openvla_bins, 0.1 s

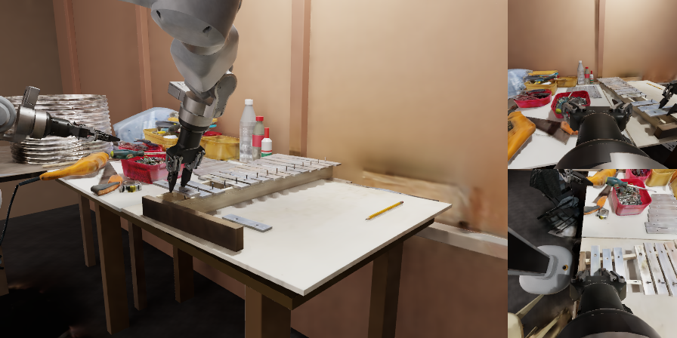R -187 44 938, -31 81 49, 68 -17 71, 29. L -400 -91 1116, 78 13 62, 59 19 -78, 102. Camera 334, 0 -97 -23

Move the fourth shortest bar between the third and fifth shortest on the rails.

129 125 129 128 128 128 38 128 128 128 128 128 128 255
